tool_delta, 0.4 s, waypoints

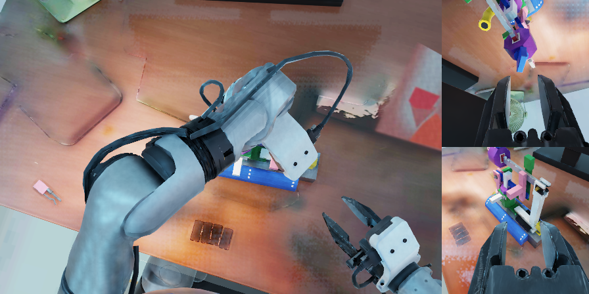R 166 777 88, -59 34 73, 78 0 62, 33. L 13 733 213, -21 97 15, -65 -3 -76, 27. Camera 961, 0 97 23, 100 0 0

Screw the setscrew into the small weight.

R500500500500500500501 L498498521500498510501
